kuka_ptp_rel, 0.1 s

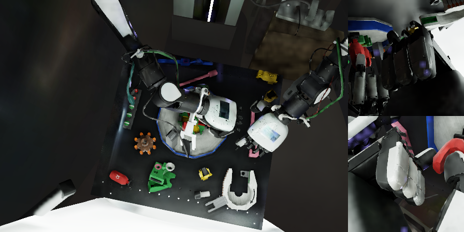R joints -14 -95 94 -110 44 20, 439 81 69, -19 3 -98, -1 -100 -3, 12, tips 20 90 71, 20 52 75, 16 74 8, 35 72 0, 52 73 -14. L joints 38 -51 65 17 -14 21, 433 185 60, -24 -70 -67, 97 -21 -13, 89, tips 30 -127 71, 26 -12 75, 21 -72 11, 36 -69 -3, 50 -67 -14. Camera 735 22 1182, -25 -5 -97, -22 98 0

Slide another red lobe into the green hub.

R: PTP_REL {A1 0.01, A2 0.20, A3 -0.29, A4 0.00, A5 -0.05, A6 -0.02}
R: GRIP(0.0)
L: GRIP(94.9)
